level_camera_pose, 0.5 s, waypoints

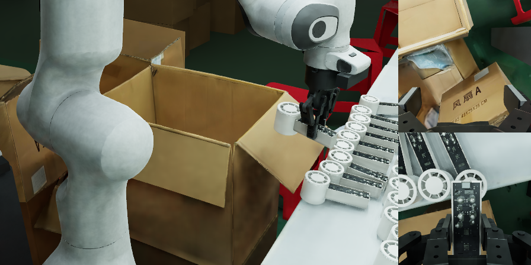R 263 510 960, 0 100 0, -68 0 -74, 26. L -357 370 1307, -2 100 0, -73 -1 -69, 85. Camera 688, 0 48 88, 100 0 0
R566627490500600500432500426026 L411593577498600500427499431085

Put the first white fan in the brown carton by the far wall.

R547627520500600500402500478000
